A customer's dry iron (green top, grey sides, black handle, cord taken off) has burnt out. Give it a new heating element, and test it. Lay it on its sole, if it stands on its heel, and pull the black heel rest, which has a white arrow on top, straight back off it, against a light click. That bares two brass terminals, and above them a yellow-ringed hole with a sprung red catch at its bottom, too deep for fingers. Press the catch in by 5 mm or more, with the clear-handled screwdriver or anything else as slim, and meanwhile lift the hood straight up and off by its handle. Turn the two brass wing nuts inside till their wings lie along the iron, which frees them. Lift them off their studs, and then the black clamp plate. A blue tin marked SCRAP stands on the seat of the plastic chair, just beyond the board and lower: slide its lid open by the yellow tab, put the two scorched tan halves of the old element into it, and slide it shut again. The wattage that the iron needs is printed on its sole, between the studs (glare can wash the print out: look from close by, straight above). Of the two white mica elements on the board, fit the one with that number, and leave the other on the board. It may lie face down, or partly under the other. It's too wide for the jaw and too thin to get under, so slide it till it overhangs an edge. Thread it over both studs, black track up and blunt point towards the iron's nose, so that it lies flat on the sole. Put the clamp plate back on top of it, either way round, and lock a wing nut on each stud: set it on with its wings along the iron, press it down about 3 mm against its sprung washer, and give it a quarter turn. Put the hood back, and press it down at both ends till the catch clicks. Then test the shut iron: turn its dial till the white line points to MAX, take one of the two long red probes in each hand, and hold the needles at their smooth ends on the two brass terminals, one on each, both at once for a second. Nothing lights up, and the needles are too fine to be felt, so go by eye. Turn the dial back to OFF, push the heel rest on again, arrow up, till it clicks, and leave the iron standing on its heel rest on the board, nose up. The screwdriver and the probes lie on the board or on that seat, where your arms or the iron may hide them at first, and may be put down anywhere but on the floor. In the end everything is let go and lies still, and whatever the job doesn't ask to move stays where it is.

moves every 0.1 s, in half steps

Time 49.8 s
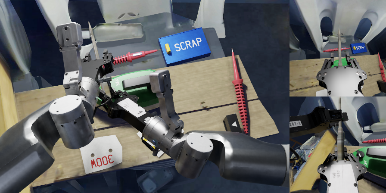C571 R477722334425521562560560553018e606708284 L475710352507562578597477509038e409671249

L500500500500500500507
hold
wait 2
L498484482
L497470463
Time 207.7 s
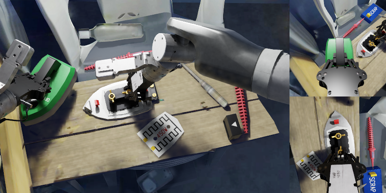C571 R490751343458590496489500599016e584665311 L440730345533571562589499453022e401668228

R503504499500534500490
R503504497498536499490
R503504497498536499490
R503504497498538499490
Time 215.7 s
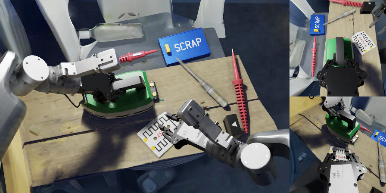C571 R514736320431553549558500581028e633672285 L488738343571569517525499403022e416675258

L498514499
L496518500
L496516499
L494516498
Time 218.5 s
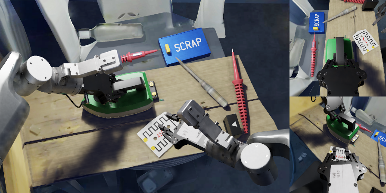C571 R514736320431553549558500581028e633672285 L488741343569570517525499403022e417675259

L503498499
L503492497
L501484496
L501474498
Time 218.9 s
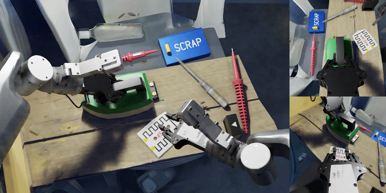C571 R514736320431553549558500581028e633672285 L488741342568572517525498403022e417675259

L502478501
L505480504
L507482505
L507482505
L506482507
L506482507
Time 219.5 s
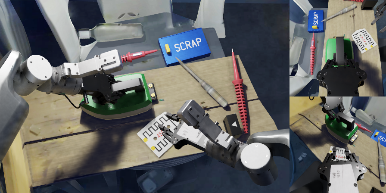C571 R514736320431553549558500581028e633672285 L487740342567572516525498403022e417674259

L505484504
L505488504
L503492503
L501496503
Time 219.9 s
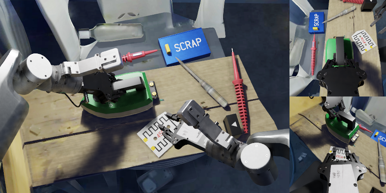C571 R514736320431553549558500581028e633672285 L488739342568572516525499403022e417674259

hold
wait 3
L500504500
L500510500
L501514498
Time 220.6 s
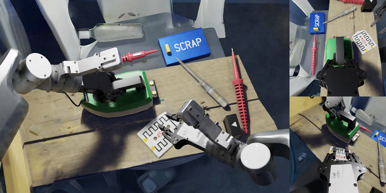C571 R514736320431553549558500581028e633672285 L488738343568571517525499403022e417674259

L501520496
L501516498
L499512497
L500508496
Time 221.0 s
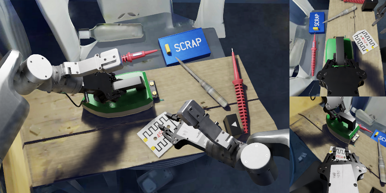C571 R514736320431553549558500581028e633672285 L488740343568571517525499403022e417674259

L500506496
L500506496
L500508496
L499506497
L499504497
hold
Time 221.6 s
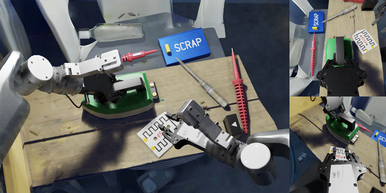C571 R514736320431553549558500581028e634672285 L488740343568571516525499403022e417675259

hold
R522508510498508499500 L500500500500500500514
R544516521497518497500 L500500500500500500513
R562524528493526495500 L486486497500502500510
R563524526491528496500 L472474494
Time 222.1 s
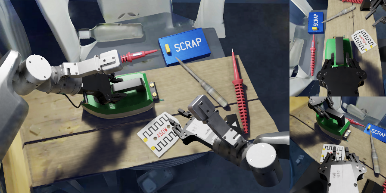C571 R523740324439556556568502573028e636671282 L487739342569571516524499403033e416674258

R550518521494522498500 L472474496
R549514523494522498500 L472466494504512506500
R560516529493528497500 L470454489505524510500
R545510523495522496500 L475462497503518508500
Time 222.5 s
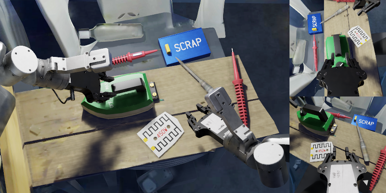C571 R533743329450560563580504560028e638671279 L481731340568573511514502401033e415669258

R545510521495522496500 L478476500505518510500
R558510528493528495500 L479482494505526515500
R545508521495520496500 L484484498505518510500
R545506521495520496500e508504484 L485492501505518510500
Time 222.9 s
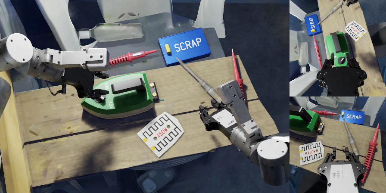C571 R543745333462564567589504546028e639670278 L478727339563577504499506400033e416665261

R562508523493528495500e511504483 L480500497504524517500e515462523
R551508519495522496500 L487498501503518514500e514458520
R549506516495520496500 L482502502505518515500
R563508520491526495500 L481508499504522517500
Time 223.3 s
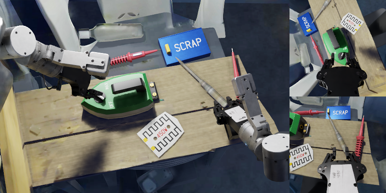C571 R554747336476569568595503531028e641670275 L475727339555583497483508402033e419659265

R555506519493522495500 L487506500501518513500
R554504520496522494500 L489508502501520513500e527470525
R563508520494526493500 L484514503502524518500e532466529
R549504516495520496500 L483510504503518516500
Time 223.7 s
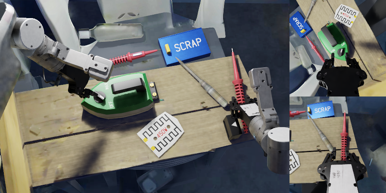C571 R565749339490573567599501515028e641669275 L473728339547588491467508406033e425655269

R523512524499510497500 L487512506501520515500
R508522531 L483518504500524517500
R500518522 L490512505499518515500
R500508506 L488516504499520515500e553468531
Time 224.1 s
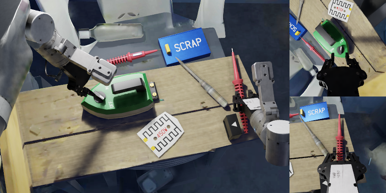C571 R567752343493573568599500511028e640670276 L472731340538591485453505412033e432650275

L485524505497528518500
L486518503498518516500
L489514502500506511500
L496514500
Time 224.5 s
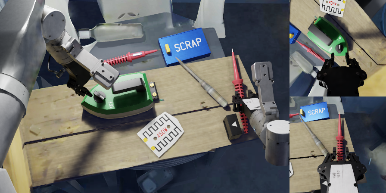C571 R567752343493573568599500511028e640670276 L471734341529594481444501417033e440647279

L501518498
L502520494
L500520494
L500518494499502502500
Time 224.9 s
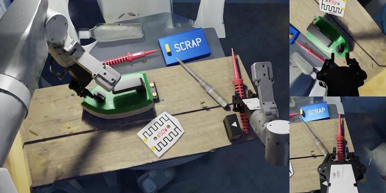C571 R567752343493573568599500511028e640670276 L471736340529594481444501417033e440648279

L500514494
L500510496
L497506497
L496506499
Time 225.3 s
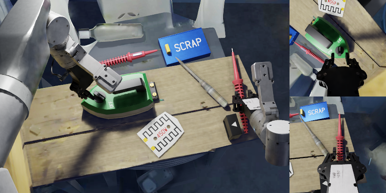C571 R567752343493573568599500511028e640670276 L472737340529594481443501418033e440648279

L496504499
L496504499
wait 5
R498512510 L503512497500502500492
R497522518 L506522496500502500492
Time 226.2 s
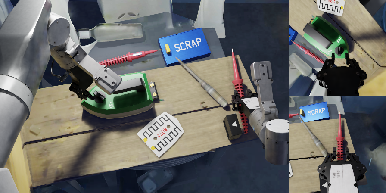C571 R567753344492573568599500512028e640671277 L471739340528594481443500418029e441649279

R497524518 L508526495498502499495
R499520515 L506520496
R499510508 L503512499
R500508506 L503508499
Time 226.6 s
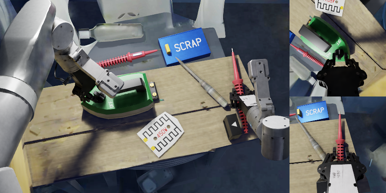C571 R566757347493573568599500511028e638673279 L472743339528594480442500419026e442651280

R499510508 L504508500
R498512510 L505512498
R498510510 L506512496
R498510510 L504512495
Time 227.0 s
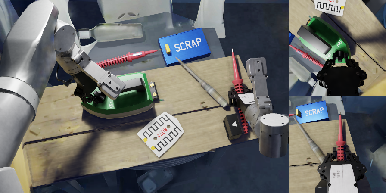C571 R566759349492573568599500512028e637674280 L473744339528594480442500419026e442651280

R500508506 L503508497
R501504503 L501504498
hold
hold
hold
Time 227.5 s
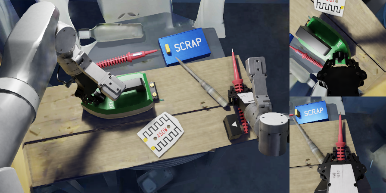C571 R566759349492573568599500511028e637674280 L473745338528594480442500419026e442652280

R501500498500502500472 L500500500500502500475
R500500500500502500472 L500500500500502500475
R500500500500500500480 L500500500500500500486
R500500500499500502480 L500500500500500500492
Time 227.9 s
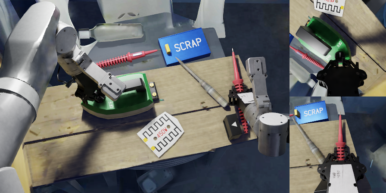C571 R566759349493573568599500511021e636674280 L473745338528594480441500419010e442652280

R500500500500500500480 L500500500500500500492
L500500500500500500492
hold
hold
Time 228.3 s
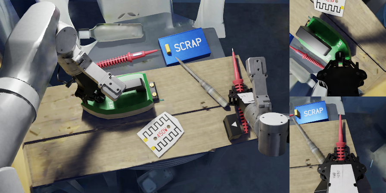C571 R566759349493573568599500511021e637674280 L473745338528594480441500419010e442652280

L500500500500486500492
L500500500500474500492
R500480500 L500500500500468500492
R500460500 L500500500500464500492
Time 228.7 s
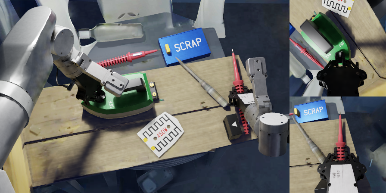C571 R566758349493574567599499511021e637673280 L474745339531594486458500409010e438650278

R492444503498490499490 L499500497500462500492
R485442505495480496490 L499500497500464500492e462498477
R482450508495474492490 L499500497500464500492e462502477
R478460509495468492490 L503498499501464498492
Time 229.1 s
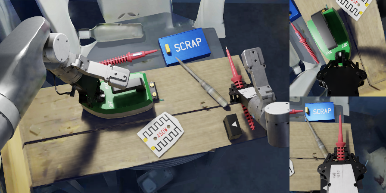C571 R563750348486578561596496527021e639669278 L473745339533594495484500401010e431648274

R478468509493466491490 L501500498500464500492
R483470511493468491490 L501500498500464500492
R485472511493470489490 L501498498500464500492
R487476512492470488490 L501498498500464500492e472508479
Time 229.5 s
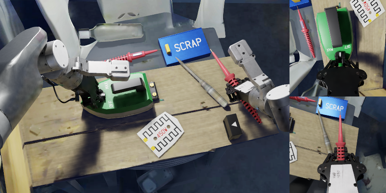C571 R559746348479584550586491550021e639665279 L473745339533594504511500401010e427647270

R483478511492468488490 L501500498500464500492e472512479
R482478513492468488490 L503500499499464497492
R481480510492468488490 L503500497499464497492
R481480512492468488490e483498523 L501500498500464500492
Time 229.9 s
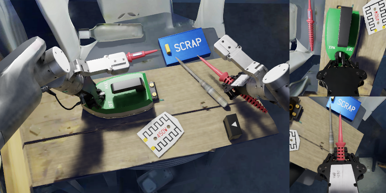C571 R556743348476590538570489570021e636664284 L473745339531594513538500407010e422649267

R479480509491468490490e479496526 L501500496500464500492
R477482510491468490490 L503500497500464500492
R477482510492468488490 L503500497501464498492
R473482509490468486490 L503500499501464498492
